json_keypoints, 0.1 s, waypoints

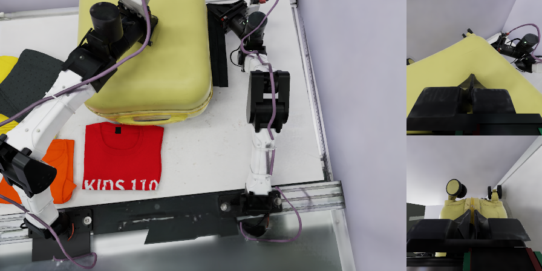R 644 -238 119, 85 53 -1, -2 0 -100, 8. L 524 -71 254, 78 -56 -30, -58 -81 0, 0. Camera 66 -159 885, 20 -2 -98, -10 -100 0
{"right": {"points": [542.1, -301.5, 121.0, 644.2, -238.1, 133.1, 643.7, -238.0, 105.5]}, "left": {"points": [431.0, -4.5, 289.5, 518.2, -79.4, 253.6, 529.8, -63.1, 253.6]}}

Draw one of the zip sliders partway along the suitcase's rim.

{"right": {"points": [549.1, -300.6, 122.1, 649.0, -233.6, 133.5, 648.2, -233.6, 105.5]}, "left": {"points": [428.3, -2.3, 271.3, 512.3, -74.8, 224.5, 524.0, -58.5, 224.5]}}
